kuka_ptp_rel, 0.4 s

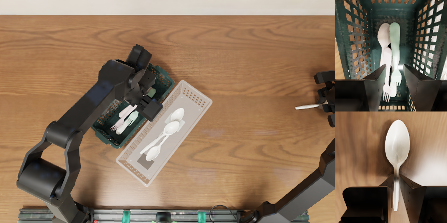R joints -35 140 117 -63 4 46, 392 -545 15, 2 -9 -100, -99 -15 0, 7. L joints -22 117 89 -58 1 15, 370 98 65, 6 -5 -100, -61 -79 1, 31. Camera 150 -6 753, 27 1 -96, 2 -100 0

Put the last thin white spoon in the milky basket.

R: PTP_REL {A1 1.32, A2 -4.84, A3 7.66, A4 -12.46, A5 0.02, A6 0.38}
R: GRIP(0.0)
L: PTP_REL {A1 7.70, A2 -11.56, A3 3.85, A4 -12.40, A5 1.80, A6 7.57}
L: GRIP(39.6)
